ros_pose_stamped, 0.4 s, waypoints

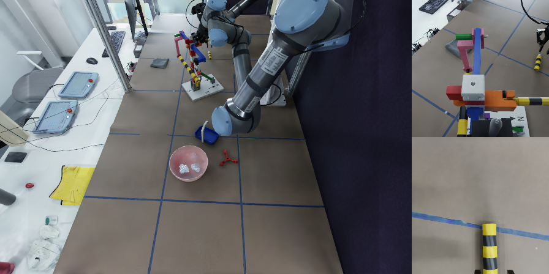R 401 -460 85, -2 21 -98, 99 16 2, 32. L 441 32 404, 29 -49 -82, -85 -53 2, 43. Camera 360 1117 1016, 3 -58 -82, -100 -4 -2
right_pose: {position: {x: 0.4014, y: -0.4597, z: 0.0853}, orientation: {x: -0.644, y: -0.758, z: -0.073, w: 0.074}}
right_gripper: {position: 0.0317}
left_pose: {position: {x: 0.4413, y: 0.0317, z: 0.4038}, orientation: {x: 0.838, y: -0.458, z: 0.255, w: 0.152}}
left_gripper: {position: 0.0427}

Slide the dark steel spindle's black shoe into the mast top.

right_pose: {position: {x: 0.4014, y: -0.4598, z: 0.0852}, orientation: {x: -0.644, y: -0.758, z: -0.073, w: 0.074}}
right_gripper: {position: 0.0319}
left_pose: {position: {x: 0.4560, y: 0.0289, z: 0.4100}, orientation: {x: 0.833, y: -0.467, z: 0.254, w: 0.155}}
left_gripper: {position: 0.0030}
